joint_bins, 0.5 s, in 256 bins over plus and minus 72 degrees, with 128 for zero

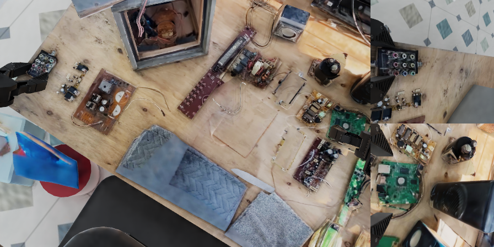R joints -50 -37 79 -60 -76 32 -8, 543 -243 52, 38 14 -91, 34 -94 0, 93. L joints 41 63 -15 -79 68 -13 -1, 249 536 40, 61 4 -79, 7 -100 1, 49. Camera 162 19 1003, 18 11 -98, 53 -85 0

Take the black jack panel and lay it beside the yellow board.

129 131 129 134 129 126 130 222 128 128 128 128 128 128 128 10
